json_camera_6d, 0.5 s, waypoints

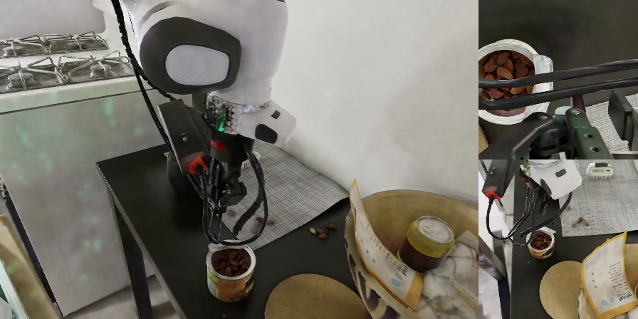R -38 76 561, -18 79 58, -35 -61 71, 26. Camera 500, 5 -84 -53
{"arm": {"position": [-0.038, 0.076, 0.561], "rotation": [-0.918, 0.074, -0.389, -0.351, -0.605, 0.714], "gripper": 0.026}}

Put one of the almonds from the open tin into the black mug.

{"arm": {"position": [-0.010, 0.110, 0.522], "rotation": [-0.923, -0.386, 0.003, 0.272, -0.645, 0.714], "gripper": 0.025}}
